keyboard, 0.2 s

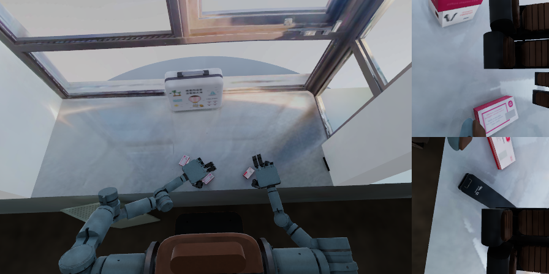R 285 1168 342, 21 98 7, -23 11 -97, 128, tips -77 -48 122, -117 -191 103, -93 -205 98, -14 -82 62, 5 -92 52. L -32 1197 346, -2 100 7, 57 -5 82, 85, tips -76 65 114, -92 162 114, -70 176 111, -12 83 62, 8 92 54. Camera 1244, -2 90 44, 100 2 0

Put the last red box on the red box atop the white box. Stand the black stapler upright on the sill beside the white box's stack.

R> d39 r2 w1 k2 e7 z16 thumb -1 3 1 index -5 -7 -6 middle -4 -7 -6 L> z2
